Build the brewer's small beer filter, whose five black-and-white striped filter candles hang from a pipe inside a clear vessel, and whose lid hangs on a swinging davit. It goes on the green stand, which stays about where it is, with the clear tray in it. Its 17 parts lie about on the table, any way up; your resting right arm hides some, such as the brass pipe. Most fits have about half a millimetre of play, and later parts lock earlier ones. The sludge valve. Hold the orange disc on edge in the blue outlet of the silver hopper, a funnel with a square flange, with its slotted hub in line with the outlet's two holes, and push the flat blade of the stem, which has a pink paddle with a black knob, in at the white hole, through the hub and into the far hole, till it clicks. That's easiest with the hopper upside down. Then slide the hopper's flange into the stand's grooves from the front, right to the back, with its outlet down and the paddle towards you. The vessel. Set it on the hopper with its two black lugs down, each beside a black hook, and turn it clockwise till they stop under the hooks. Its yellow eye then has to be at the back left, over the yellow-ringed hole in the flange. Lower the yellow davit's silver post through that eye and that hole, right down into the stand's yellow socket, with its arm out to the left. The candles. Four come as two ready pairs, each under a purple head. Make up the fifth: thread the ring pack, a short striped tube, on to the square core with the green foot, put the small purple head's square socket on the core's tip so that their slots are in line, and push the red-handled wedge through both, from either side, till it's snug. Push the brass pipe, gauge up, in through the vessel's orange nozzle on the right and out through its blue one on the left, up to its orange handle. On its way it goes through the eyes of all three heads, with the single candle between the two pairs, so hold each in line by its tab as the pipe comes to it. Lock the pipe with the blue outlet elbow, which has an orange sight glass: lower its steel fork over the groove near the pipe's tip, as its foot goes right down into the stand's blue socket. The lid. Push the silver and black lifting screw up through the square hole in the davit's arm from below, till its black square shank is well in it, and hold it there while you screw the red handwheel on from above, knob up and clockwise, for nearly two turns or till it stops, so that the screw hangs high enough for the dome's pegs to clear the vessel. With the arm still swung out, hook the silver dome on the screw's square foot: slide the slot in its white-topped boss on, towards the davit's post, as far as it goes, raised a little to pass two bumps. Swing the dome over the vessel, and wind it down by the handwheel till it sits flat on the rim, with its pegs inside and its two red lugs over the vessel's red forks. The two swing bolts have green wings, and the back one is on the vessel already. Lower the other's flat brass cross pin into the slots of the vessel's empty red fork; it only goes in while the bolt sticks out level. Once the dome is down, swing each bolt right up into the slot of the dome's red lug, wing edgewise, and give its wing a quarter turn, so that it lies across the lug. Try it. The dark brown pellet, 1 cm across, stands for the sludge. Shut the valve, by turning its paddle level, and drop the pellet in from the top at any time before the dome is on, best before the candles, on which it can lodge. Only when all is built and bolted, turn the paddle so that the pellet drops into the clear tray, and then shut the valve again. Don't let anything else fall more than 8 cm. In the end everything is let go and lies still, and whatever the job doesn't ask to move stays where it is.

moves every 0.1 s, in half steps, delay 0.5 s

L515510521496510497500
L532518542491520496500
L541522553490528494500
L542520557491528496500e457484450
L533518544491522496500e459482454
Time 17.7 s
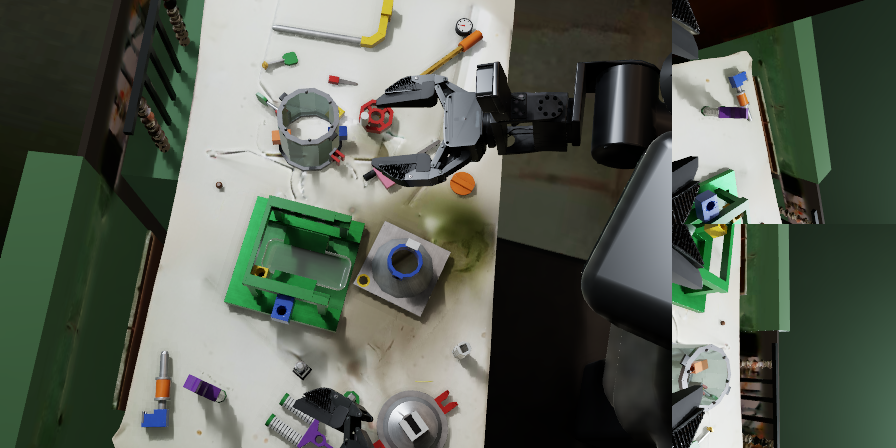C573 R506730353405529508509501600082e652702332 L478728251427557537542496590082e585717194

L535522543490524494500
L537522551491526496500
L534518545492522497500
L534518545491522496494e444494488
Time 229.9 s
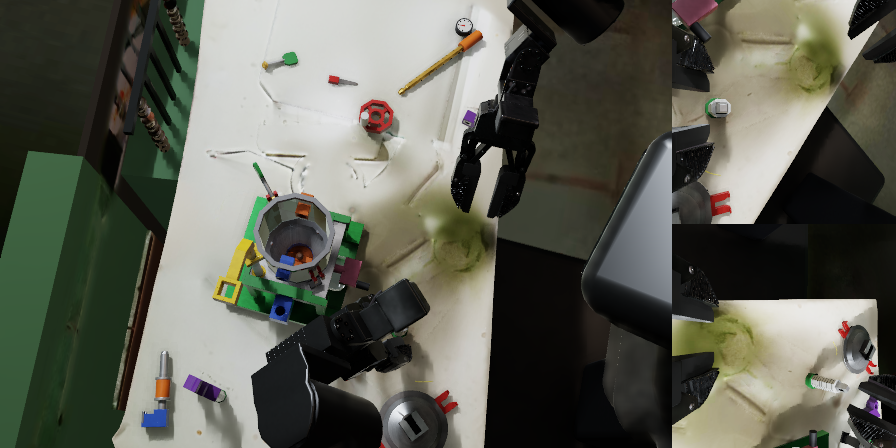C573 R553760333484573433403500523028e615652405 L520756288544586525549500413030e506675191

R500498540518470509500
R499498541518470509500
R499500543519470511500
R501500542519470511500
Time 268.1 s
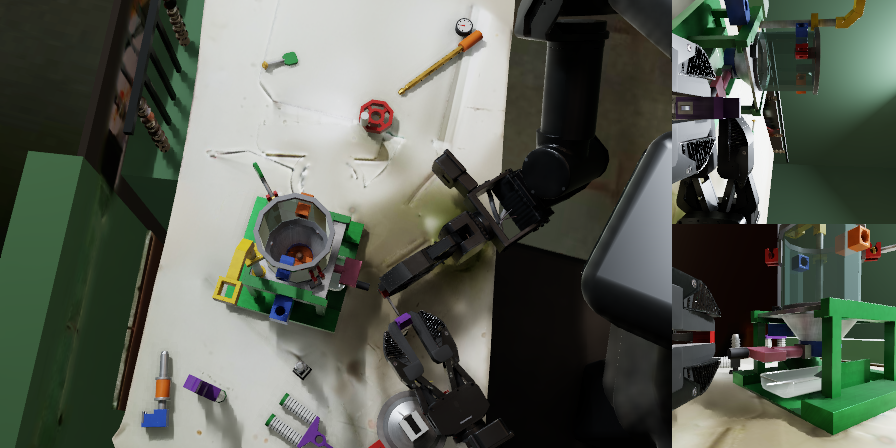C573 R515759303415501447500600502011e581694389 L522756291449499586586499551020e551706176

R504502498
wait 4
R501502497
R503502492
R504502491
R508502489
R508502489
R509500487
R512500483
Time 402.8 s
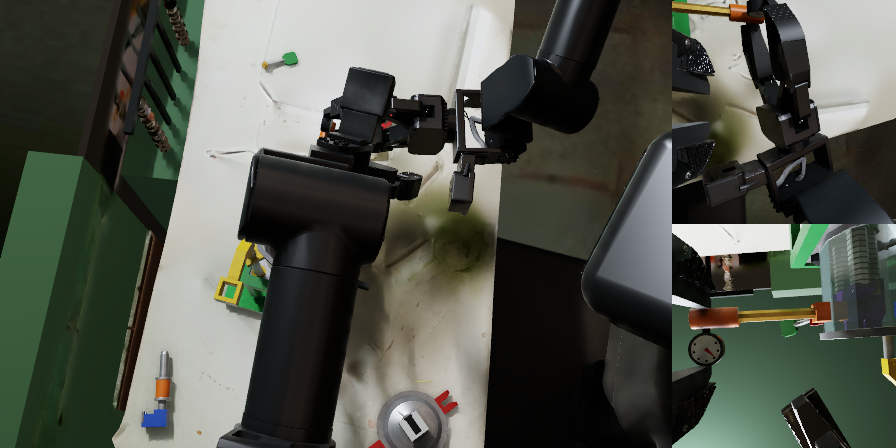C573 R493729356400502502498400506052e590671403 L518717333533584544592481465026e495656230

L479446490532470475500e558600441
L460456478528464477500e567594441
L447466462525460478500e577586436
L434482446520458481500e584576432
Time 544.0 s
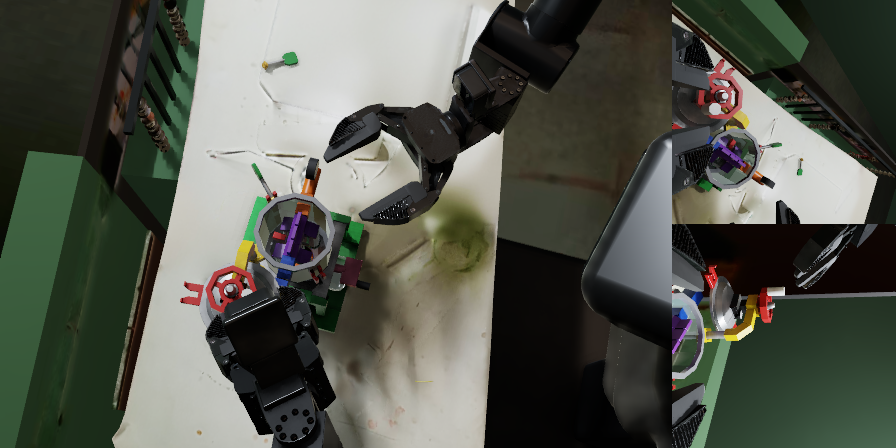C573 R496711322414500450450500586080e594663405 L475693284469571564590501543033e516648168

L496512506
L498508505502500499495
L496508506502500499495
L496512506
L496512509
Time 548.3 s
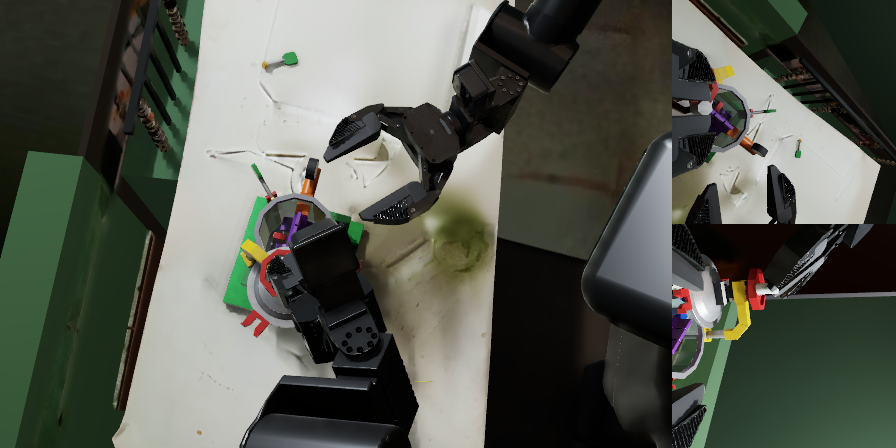C573 R496711322414500450450500586080e594663405 L488699301469571564590501543013e507652180

L489500535
L492500520
L492500515
L490500516
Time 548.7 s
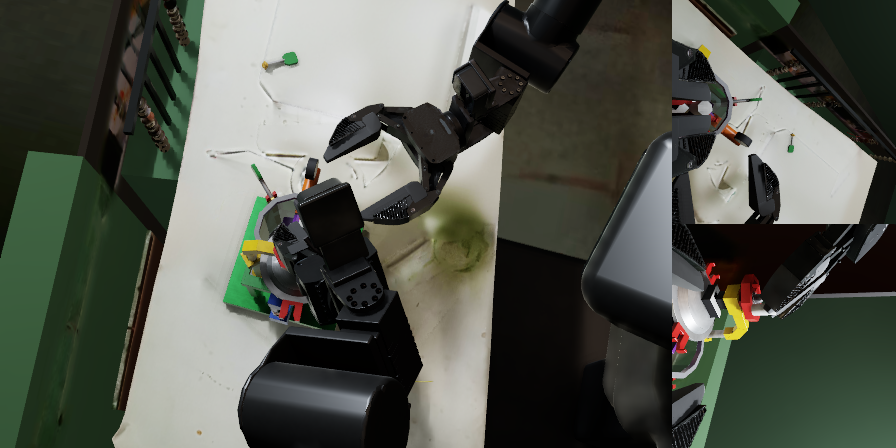C573 R496711322414500450450500586080e594663405 L489699311470571564591500542013e501652189

L493500513
L494500510
L492500511
L492500511
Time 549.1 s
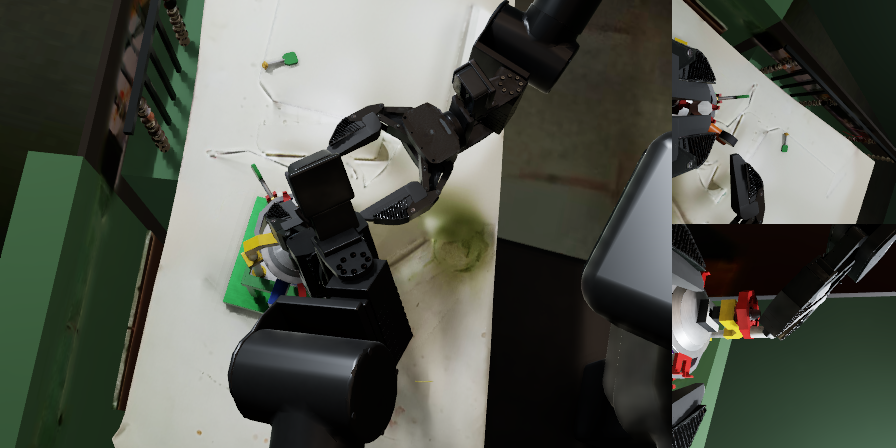C573 R496711323414500450450500586080e594663405 L487699317470571564591500543013e499652196

L491500509
L491500509
L492500511
L495500507
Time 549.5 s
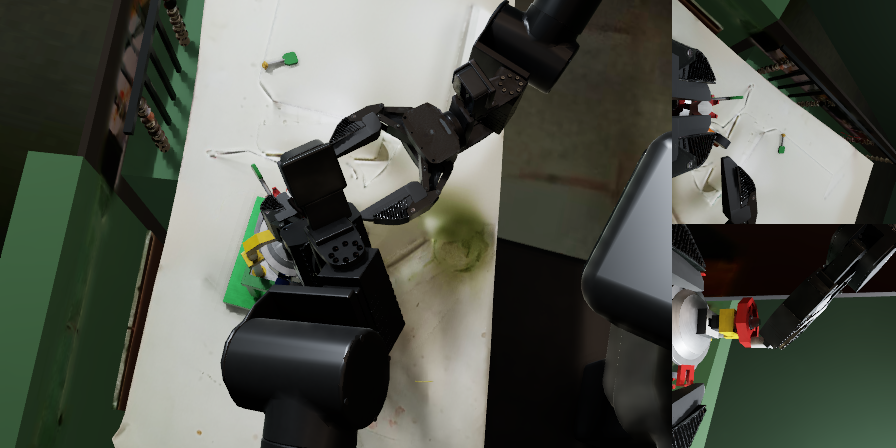C573 R496711323414500450450500586080e594663405 L485699319470571564590500543013e498652198

Le500490500
hold
hold
hold
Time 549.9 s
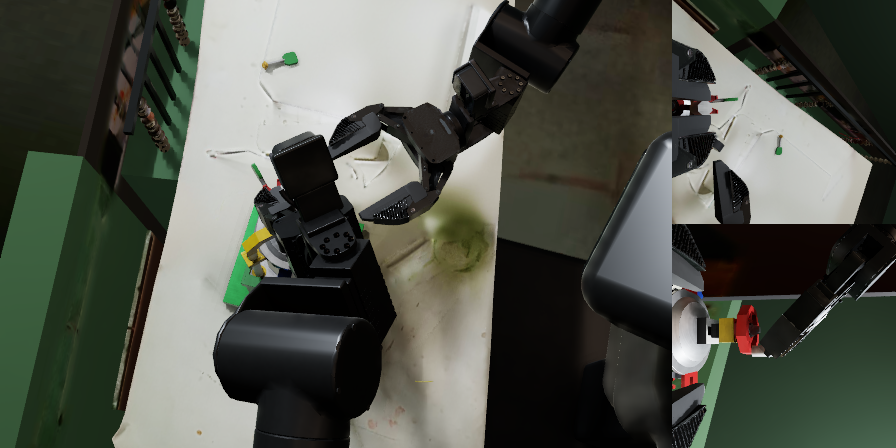C573 R496711323414500450450500586080e594663405 L483699321470571564590500543013e498652200

hold
R485500488500498500483
R469500478500498500484 L502500499
R463498476500498500469
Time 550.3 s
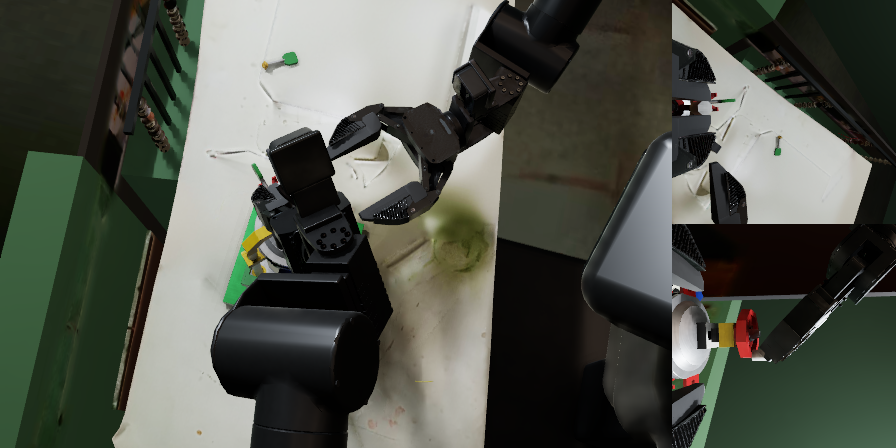C573 R496711323414500450450500586080e593663405 L482699322470571564591500543013e497650200

R469500482500498500476
R475500486502498499485
R484502490502500499495
R487498491500500500488
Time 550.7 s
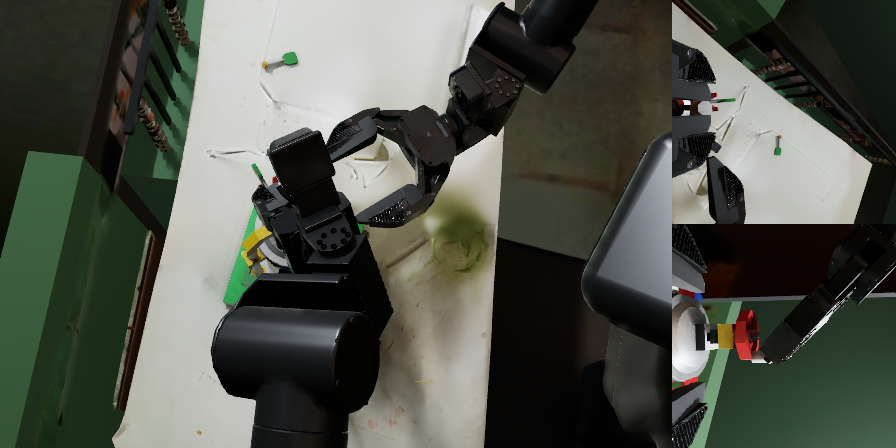C573 R494711321414500449449500586074e591664405 L483699322470571564591500542013e497650200

R487502493500500500489
R486502494500500500492
R487502496
R488500495
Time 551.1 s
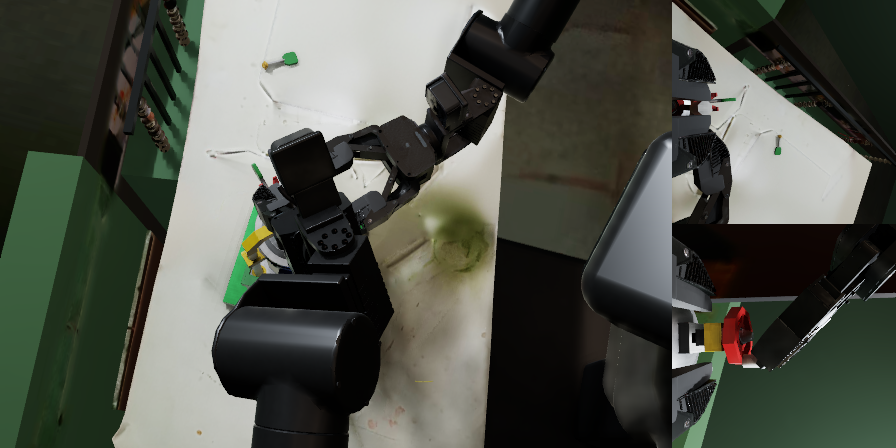C573 R488711317414500448448500586047e585665403 L483699322470571564591500542013e497650200

R488500495
R491500496
R496502500
hold
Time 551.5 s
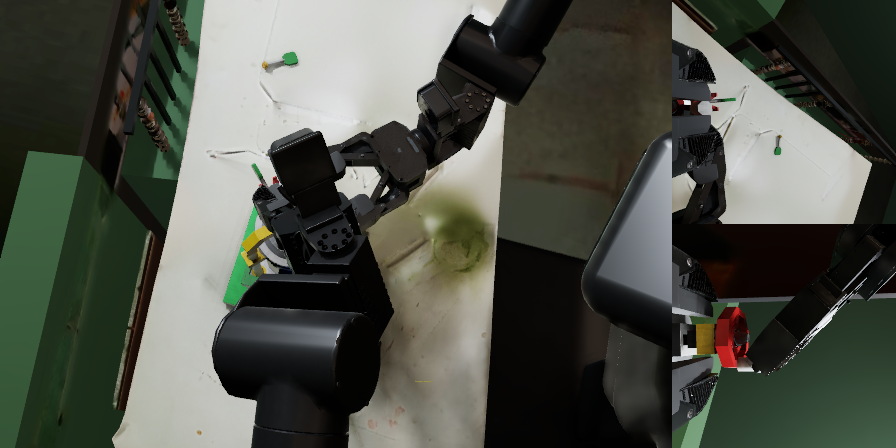C573 R486711315415500448448500585037e582666403 L483699322470571564591500542013e497650200

hold
hold
R498500501500500500495
R498500501500500500495
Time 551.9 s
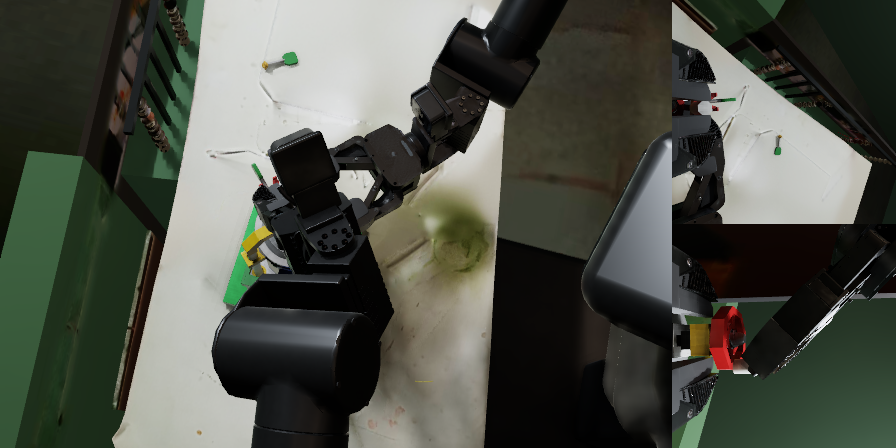C573 R484711314415500448448500585037e581666402 L483699322470571564591500542013e497650200

R500500500500500500494
R500500500500500500494
R500500500500500500494
R500500500500500500494
R500500500500500500494
R502500499500500500494
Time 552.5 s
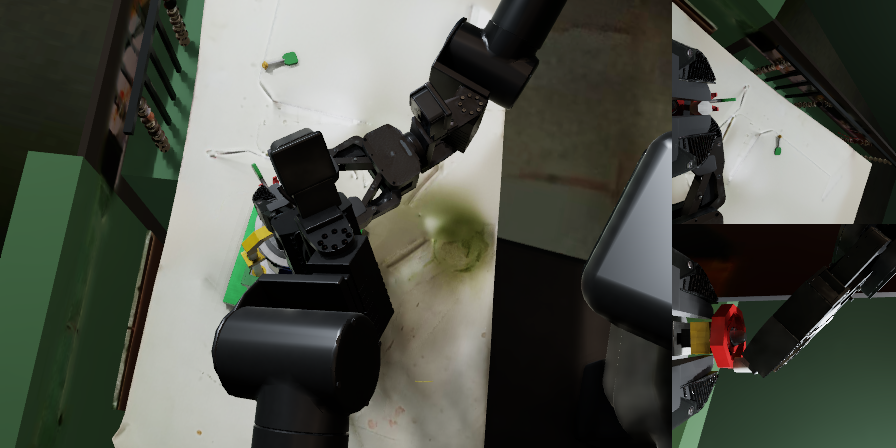C573 R484711314415500448448500585033e580666402 L483699322470571564591500542013e497650200

R502500499500500500495
R500500500500500500507
hold
hold
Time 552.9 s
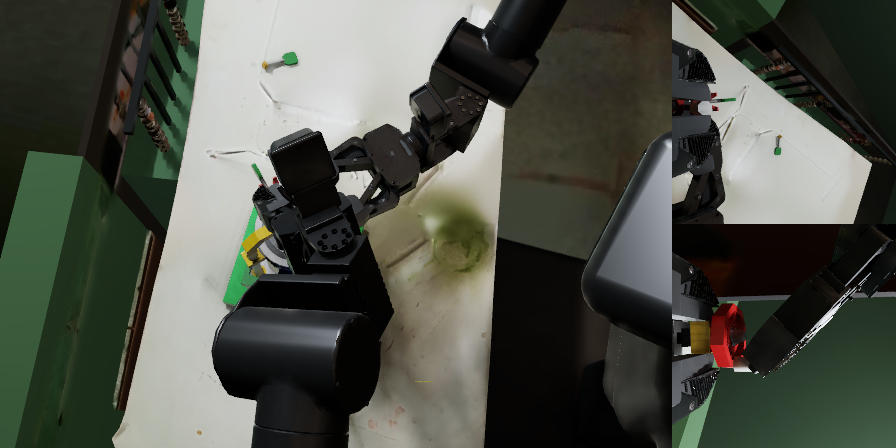C573 R484711314415500448448500585028e580666402 L483699322470571564591500542013e497650200

hold
hold
L489500492
L481500485
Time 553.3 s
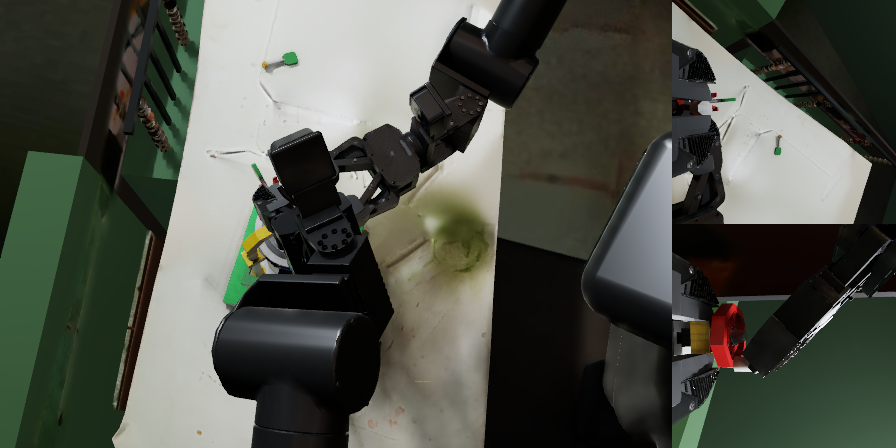C573 R484711314414500448448500586028e580666402 L483699322470571564591500542013e497650200

L477500476
L481502472
L491502469
L501500470
L509500473
L514500475
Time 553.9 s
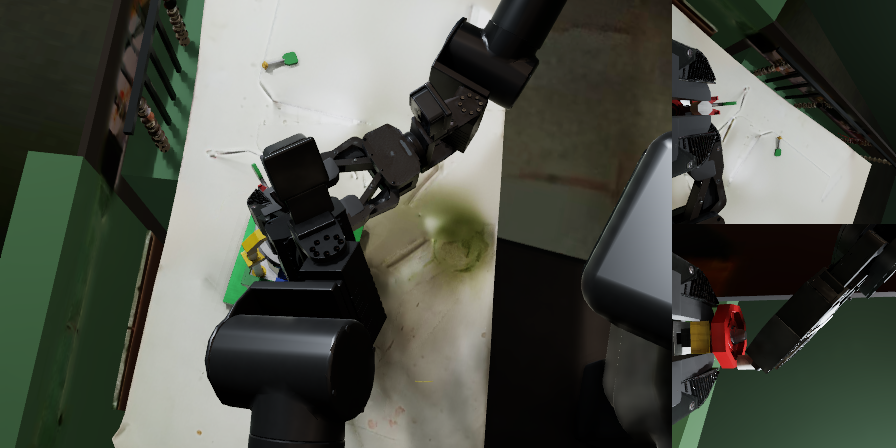C573 R484711314415500448448500585028e580666402 L481699320470571564591500542013e498650198

L521500480
L526500485
L529500492
L532500497
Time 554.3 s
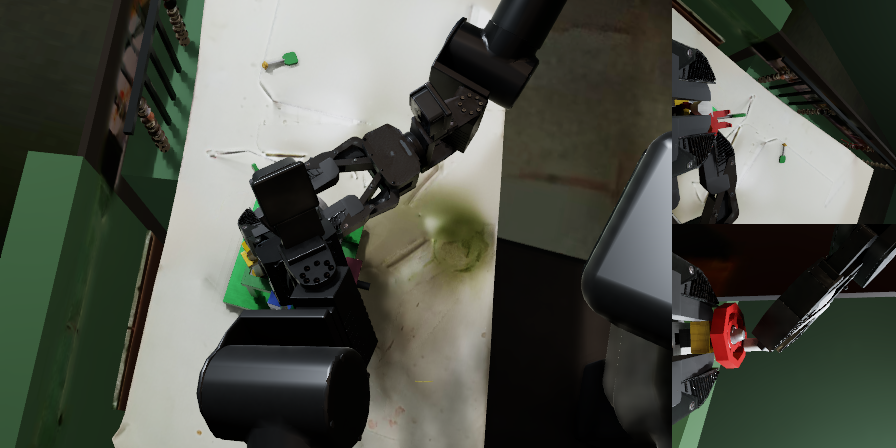C573 R484711314415500448448500585028e580666402 L479699314470571564590500543013e500650193

L532498506
L529498512
L526500520
L522500525
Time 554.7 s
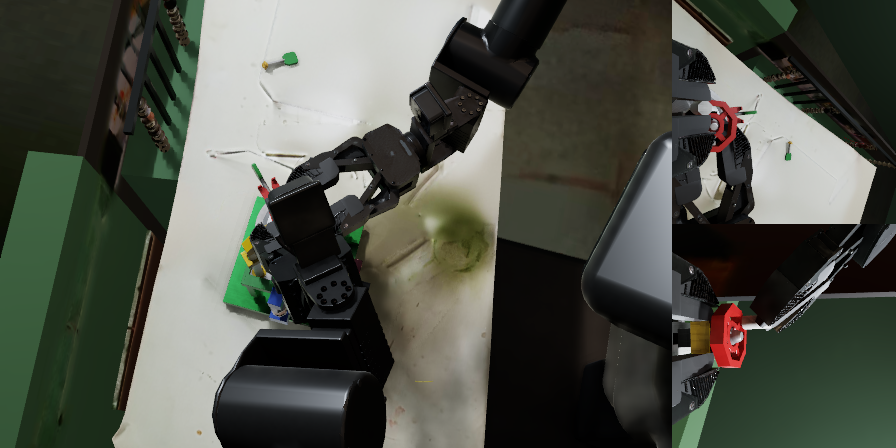C573 R484711314415500448448500585028e580666402 L483699310470571564590501543013e502650189

L515498529
L509498531
L501500529
L497500524
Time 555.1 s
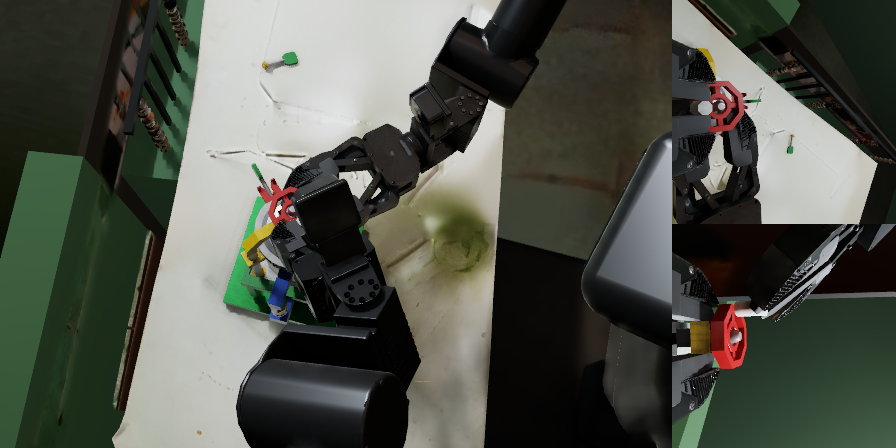C573 R484711314414500448448500586028e580666402 L488699310470571563590500543013e502651189

L494500519
L496500511
L496500509
L492500511
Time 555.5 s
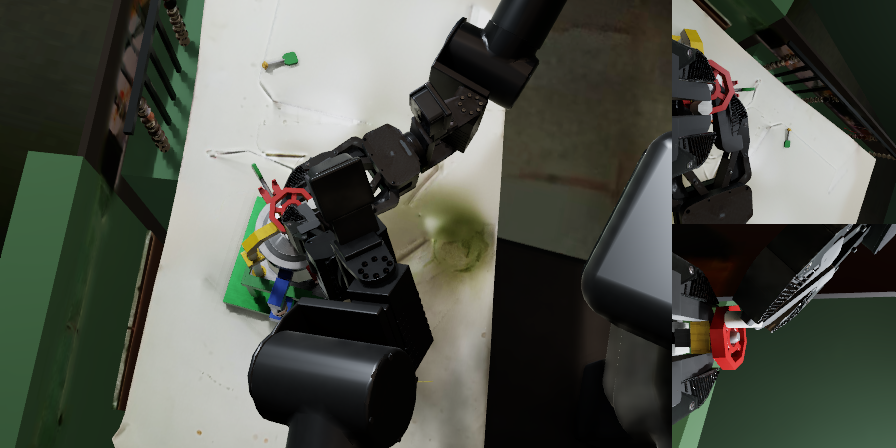C573 R484711314414500448448500586028e580666402 L491699316470571564590500543013e499651194

L490500512
L489500510
L491500509
L496500505
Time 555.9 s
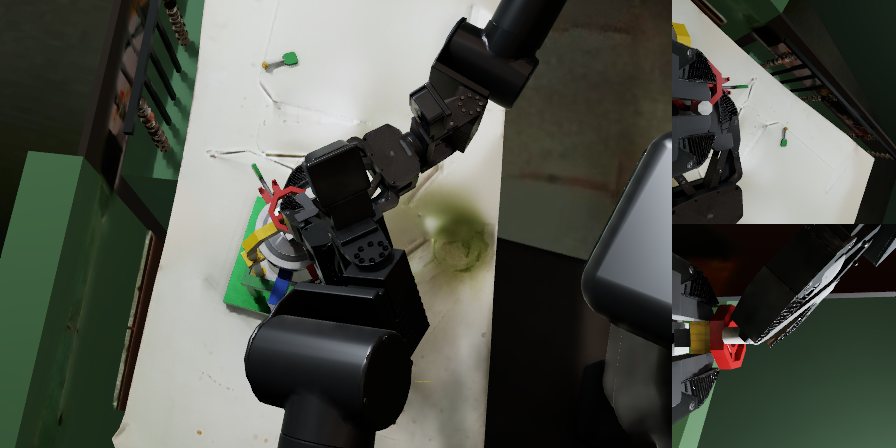C573 R484711314414500448448500586028e580666402 L491699319470571564590500543013e498651198

hold
hold
hold
R502500499500500500514 L499500503500500500514
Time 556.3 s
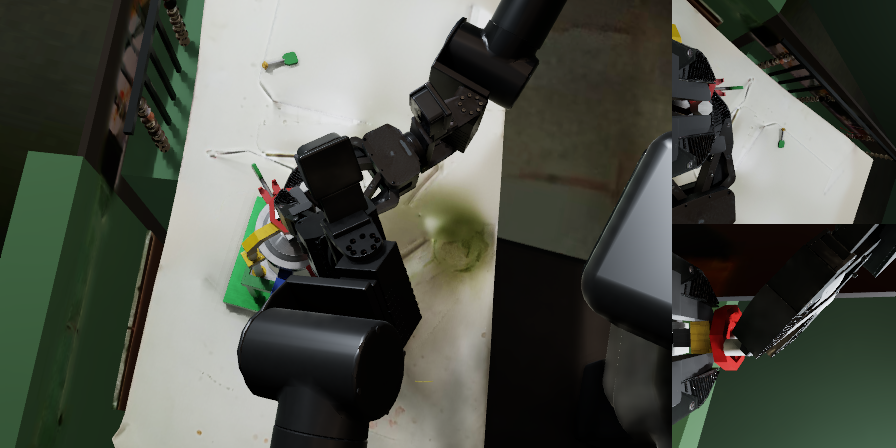C573 R484711314414500448448500586028e580666402 L489699321470571564590500543013e498651199

R502500499500500500514 L499500503500500500513
R500500500500500500511 L500498500500500500510
R500500500500500500505
hold
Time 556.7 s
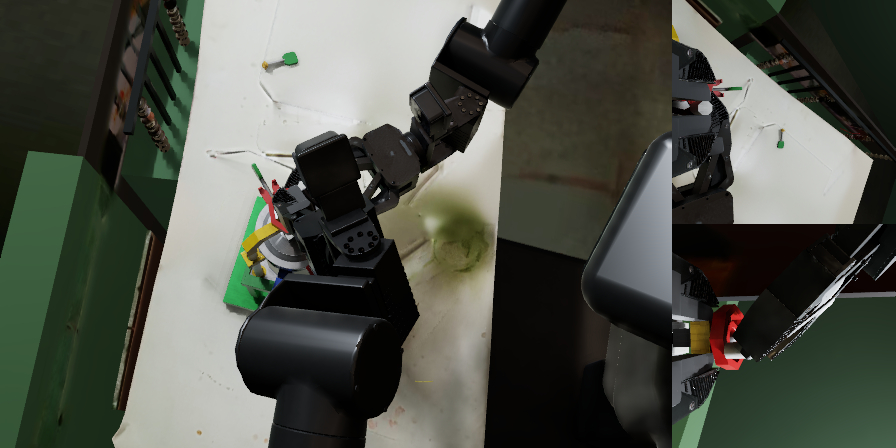C573 R484711314414500448448500586028e580666402 L488699321470571564590500543013e497651200

hold
hold
hold
hold
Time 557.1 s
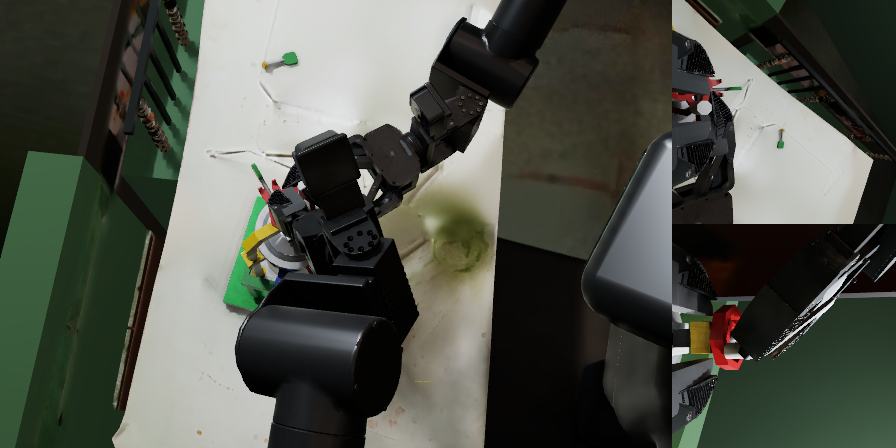C573 R484711314415500448448500585040e581666402 L488699321470571564590500543024e497651200

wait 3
R513502509500500500509 L504488489
R528502515500500500509 L509474478
R537504519499500498521 L511462472
R533504517499500498517 L511462474
R528504515499500498512 L509468478
R522502509499498498505 L505476484
R521502510500500500517 L501488493
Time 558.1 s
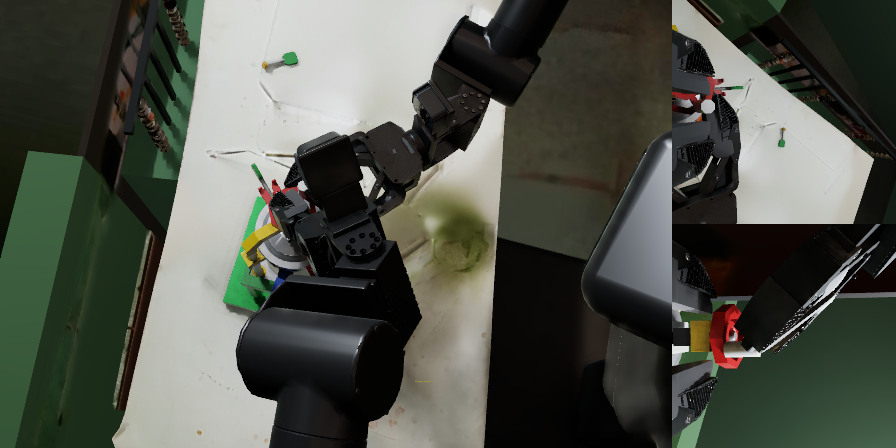C573 R485710315414499448448500586043e581666402 L489698321470571564591500542025e498650199

R520502508500500500516 L499496498
R517504507501500497513
R514502506502500499506
R513500504
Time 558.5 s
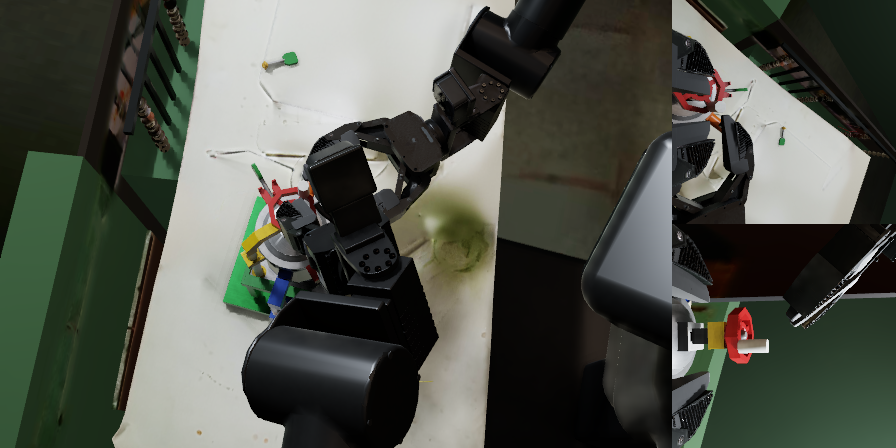C573 R491711319414500448448500586063e588664404 L492691315470571564591500543025e499647194

R513500507
R513502507
R511502504
R506502499
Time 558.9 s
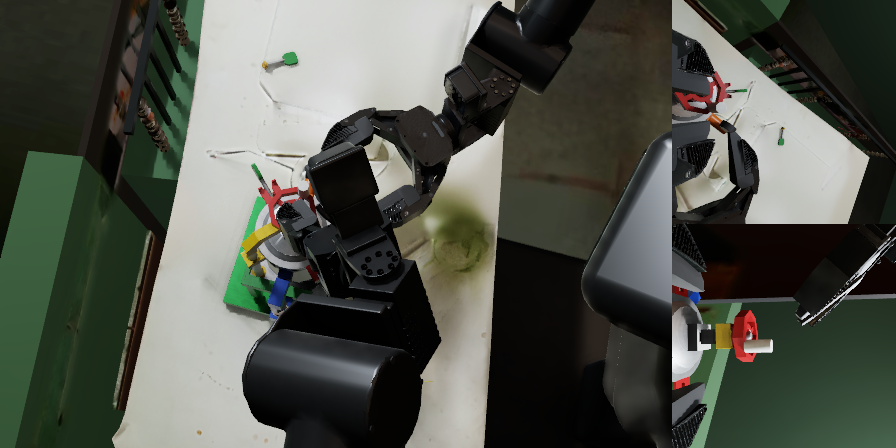C573 R495711321414500448448500586079e592663405 L492690314470571564590500543025e500646194

R504502498
R504502498
R504502498
R504502498
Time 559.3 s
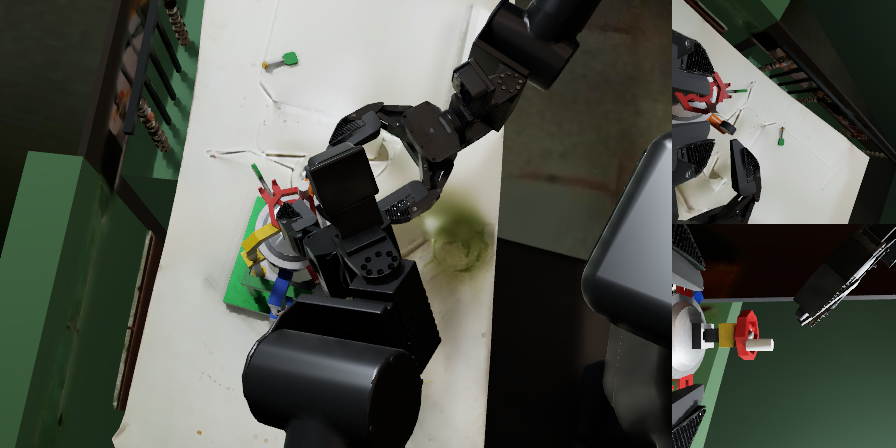C573 R497710322414500449449499586080e594663405 L492690314470571564590500543025e500646194

hold
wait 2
R493498504505490497500 L494484476
R486494507513482495500 L488470450
R475484517521480498492 L480460443
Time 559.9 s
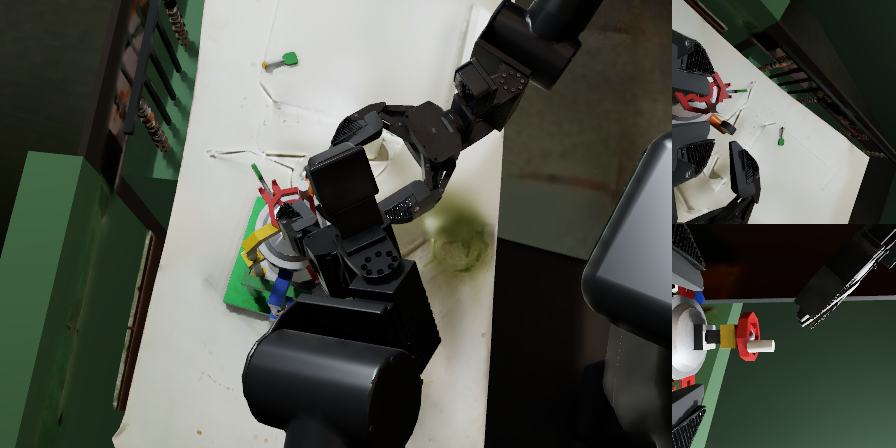C573 R497711322414500448448499586080e595662405 L492690314470571564590500543025e500646193

R472478516524476499492 L483460444
R469474518526474498489 L488474468
R467474519526474498492 L495490491
R464476523526476498491
R464478523526476498493
R466478522526474498491
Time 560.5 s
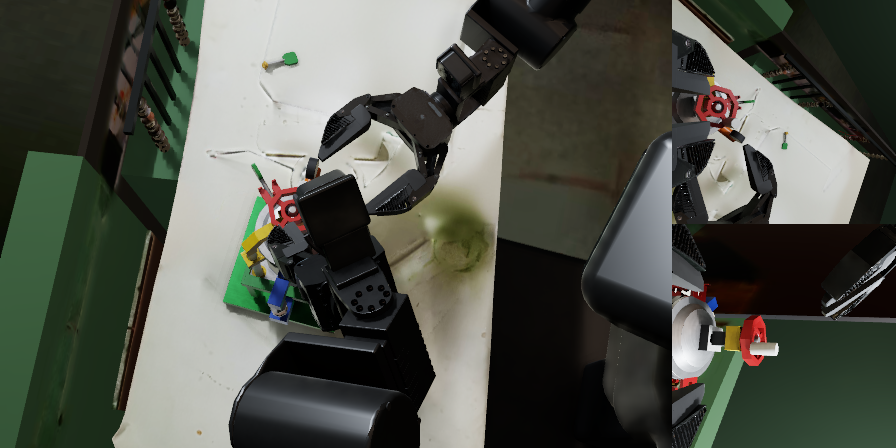C573 R496711323421509439438495579080e599659406 L490686306470571564591500542025e503644186

R466478522524474499494
R464480523524476499491
R463482521526476498494
R465486520526474498491
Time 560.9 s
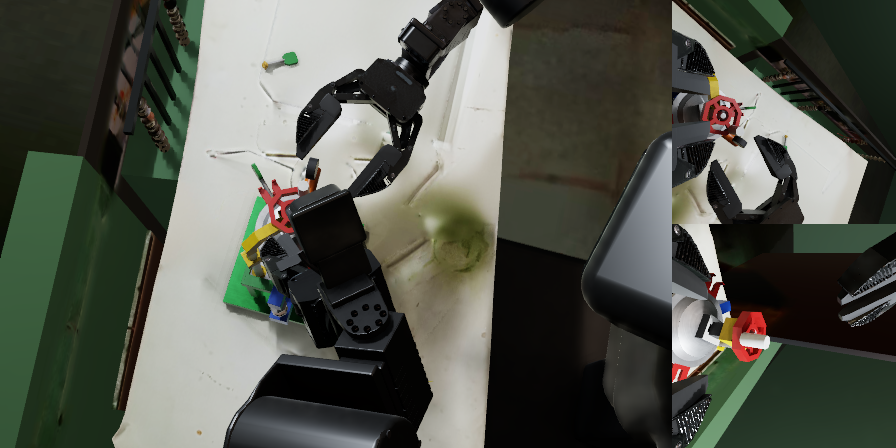C573 R492709326438526426421484560067e599653406 L489682302470571564590500543025e505642183

R466490522526474498494
R465498524525476496491
R464502523525476496494
R465508520526476498491
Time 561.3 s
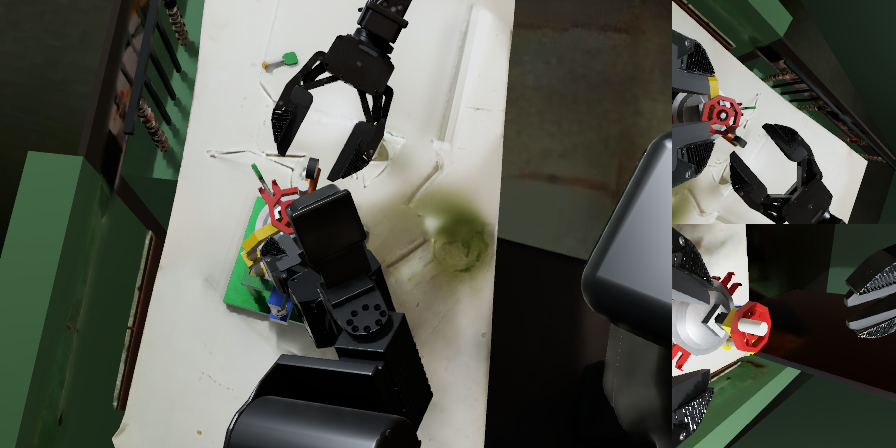C573 R487707329456541420410478539058e591650406 L489682302470571564590500543025e505642183

R465512520526474498494
R468516521525474496491
R465518520523476497494
R467520519523476497491
